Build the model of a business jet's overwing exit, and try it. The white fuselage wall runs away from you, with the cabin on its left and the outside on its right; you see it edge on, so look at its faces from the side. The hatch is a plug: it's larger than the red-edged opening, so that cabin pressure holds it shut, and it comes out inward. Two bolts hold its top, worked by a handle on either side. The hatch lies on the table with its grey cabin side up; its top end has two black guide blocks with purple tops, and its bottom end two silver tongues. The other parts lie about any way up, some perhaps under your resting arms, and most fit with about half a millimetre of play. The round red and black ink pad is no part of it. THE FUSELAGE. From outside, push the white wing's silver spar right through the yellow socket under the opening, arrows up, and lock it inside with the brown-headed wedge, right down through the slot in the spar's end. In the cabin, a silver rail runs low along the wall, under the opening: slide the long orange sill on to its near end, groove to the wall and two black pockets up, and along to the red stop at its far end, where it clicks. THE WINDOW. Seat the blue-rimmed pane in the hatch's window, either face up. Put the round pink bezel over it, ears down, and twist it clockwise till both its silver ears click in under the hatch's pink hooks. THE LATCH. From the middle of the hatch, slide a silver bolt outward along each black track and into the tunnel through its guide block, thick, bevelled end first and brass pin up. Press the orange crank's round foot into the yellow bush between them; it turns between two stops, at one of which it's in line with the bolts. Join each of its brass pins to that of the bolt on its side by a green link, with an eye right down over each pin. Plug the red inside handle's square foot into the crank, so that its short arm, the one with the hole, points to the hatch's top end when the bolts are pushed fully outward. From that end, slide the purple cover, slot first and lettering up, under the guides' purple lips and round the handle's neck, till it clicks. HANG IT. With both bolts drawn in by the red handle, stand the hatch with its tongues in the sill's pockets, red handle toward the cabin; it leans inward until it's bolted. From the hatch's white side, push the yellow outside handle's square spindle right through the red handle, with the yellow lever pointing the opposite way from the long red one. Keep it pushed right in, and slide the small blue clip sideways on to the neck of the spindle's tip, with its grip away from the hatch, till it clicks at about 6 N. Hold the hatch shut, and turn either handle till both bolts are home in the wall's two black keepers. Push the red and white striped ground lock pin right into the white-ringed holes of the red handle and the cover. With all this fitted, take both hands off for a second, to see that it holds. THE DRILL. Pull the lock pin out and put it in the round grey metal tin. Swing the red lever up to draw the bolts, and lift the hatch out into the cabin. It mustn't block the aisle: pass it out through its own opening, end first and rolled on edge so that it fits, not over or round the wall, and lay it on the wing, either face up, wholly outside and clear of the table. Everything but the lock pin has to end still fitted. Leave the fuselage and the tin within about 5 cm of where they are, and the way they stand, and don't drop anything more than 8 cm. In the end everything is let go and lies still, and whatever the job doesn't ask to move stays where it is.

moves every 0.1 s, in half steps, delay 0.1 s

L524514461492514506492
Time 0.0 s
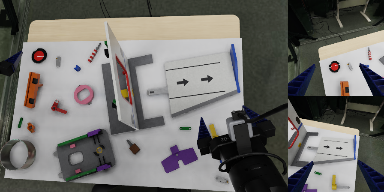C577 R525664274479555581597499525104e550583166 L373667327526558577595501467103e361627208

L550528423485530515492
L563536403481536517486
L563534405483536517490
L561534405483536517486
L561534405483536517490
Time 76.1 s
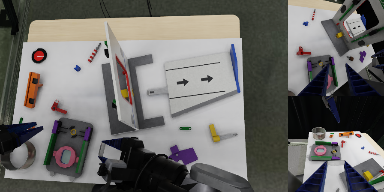C577 R446668251412537530526484595039e559601207 L403665269559568544581451466041e330587190

L404502551520484535507
L402502551520484537510
L402502551518482535507
L404502551518482535509
L403502553520484537506
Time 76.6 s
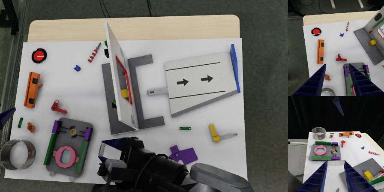C577 R446668251412537530526484595039e559601207 L378665283527573563596487474055e336592181

L443502531511490519500
L482502507502496504500
hold
hold
R501504488478508507490 L537488470495512482496
R503506478457514514490 L575476442488524465500
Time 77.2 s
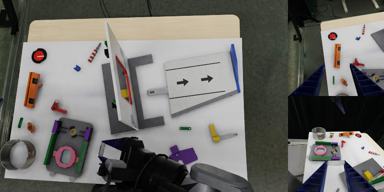C577 R446668251412537530527487595039e559601208 L370665287518571568597497477059e339594181

R507508472449518515490 L584472428486528463492
R507510474451518513490 L586472428488528463494e439372557
R507508472449518515490 L588472423486528461491
R507508474449518515490 L584476422484528461494
R509510474448520511490 L582480416482528461492e483406683
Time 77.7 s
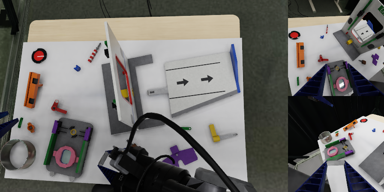C577 R447669244412538527541534585039e560599210 L393656272557562553582462457048e324566197

R509508474448520511490 L588472409484534459494e499476590
R509506476448520511490 L594466409484534457492e498522530
R511508477450520511490 L598464413484536455494
R511508477450520509490 L600464417486534453492
R513508475448520509490 L592468425488530457494
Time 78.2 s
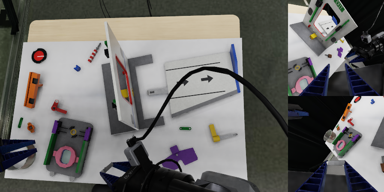C577 R449671238413542525549571550039e562596213 L416649251587541527549431446035e322561217

R513506477450522509490 L552484459493516476500
R513508479450522507490 L513498489498504494500
R513508479448522507490
R515506481450524507490
R517508481450524505490
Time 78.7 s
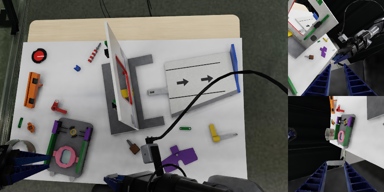C577 R452673233414546522548588502039e563594217 L425645244595528516532423445031e322570218

R517508481450524507490
R515506485450524507490
R517508485450524505490
R508498494452526506490
R502490502454526508490
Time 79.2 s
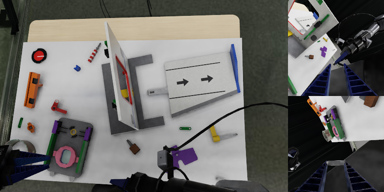C577 R455674230416551519537579452039e563591222 L425646244595528516532423445031e322570218

R474460531467522518490
R449436559477520523490
R435420565479518529490
R437416563478516531490
R441414557476512531490
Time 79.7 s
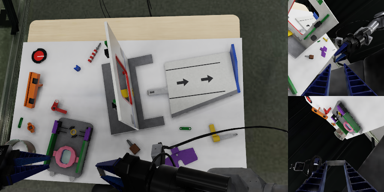C577 R446662240412541523512566426039e562591228 L425646244595528516532423445031e322570218

R443412555476510531490
R466446532487506519490
R489482511e500504498
hold
hold
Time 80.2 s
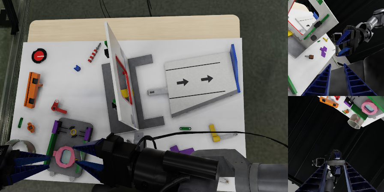C577 R437649249407529524497557418039e559592234 L425646244595528516532423445031e322570218

hold
hold
L520506503
L538512504
L530506504
L524506505
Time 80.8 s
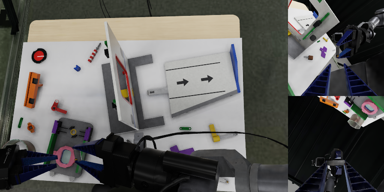C577 R437648249407529524496557418039e559592234 L429647244594529516533423445031e322575218

L526508505502502500495
L524506505
L520506505
L516506505
L514504503
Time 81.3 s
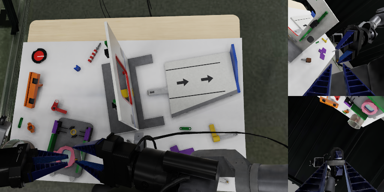C577 R437649249407529524496557418039e559592234 L435649245595528516532423445027e323580219

L508502504
L508502504
L512502503
L514502503
L512502503
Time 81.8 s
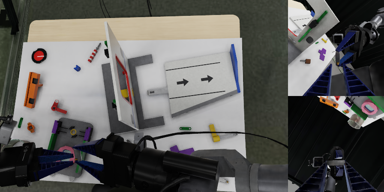C577 R437649249407529524496557418039e559592234 L437650246595528516532423445027e324583220

L508500502
hold
hold
hold
L504502500496504498500
L510504497494510494500
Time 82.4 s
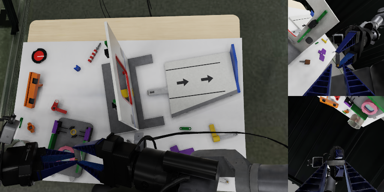C577 R437649249407529524496557418039e559592234 L439650246595528515532423445027e325584221

L506504502498508496500
hold
hold
hold
hold
L500500500500500500474
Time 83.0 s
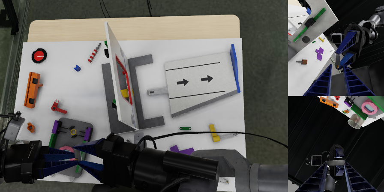C577 R437649249407529524496557418039e559592234 L440651246596526511528421445027e325586224

L500500500500500500474
L500500500500500500487
L498500500500500500492
L498500500500500500492
L500500500500500500492
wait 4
R500500500500500500514
R500500500500500500510
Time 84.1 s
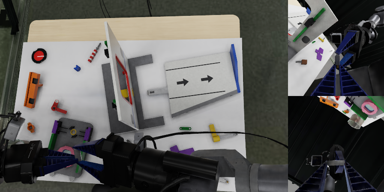C577 R437648249407529524496557418039e559592234 L440651246596526511527421445009e325586224

R500500500500500500508
hold
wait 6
R522492493
R545486488
R555486487 L486522509509514516492
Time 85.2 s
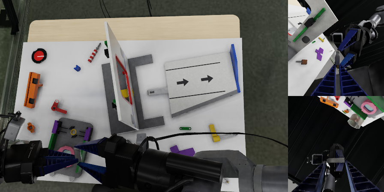C577 R440647248407528524496557418048e561589233 L440651246596526511527421445009e326585226

R554488489 L473544517518528531492
R562500503515494481500 L465552528524534539492
R571510514528488465500e528420469 L467552526524536539492
R573512522534484460500e524420465 L467552526526536537492
R573516526536484460500 L467552526526536537492
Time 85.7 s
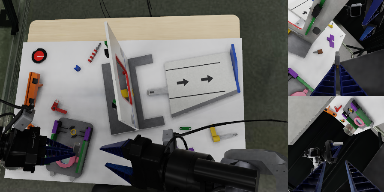C577 R455647248410538523508564424048e566575230 L433661249587549495531437429009e328577241

R574518528536486458500 L467550524524536537492
R574516528536486458500 L465550526524536539492
R574514528536484458505 L463552524524536539492
R574516528536484458505 L459560526526540543492e544500546
R574516528536484458505 L454572538533546550492e550514548
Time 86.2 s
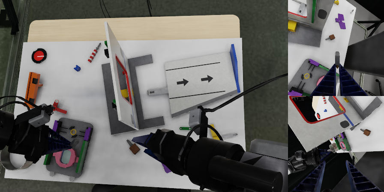C577 R476653255428564528548575454050e569557222 L425673253566574483523460411009e340567262

R573518526534486458500 L449580553539550556492e554528547
R573518526534486458500 L447584565545550560492e558544545
R573516524536486458500 L452578571545548556492e560554541
R579516526540486456500 L463566556536542548492e560560533
R588518532544484452500 L472554533526536539492
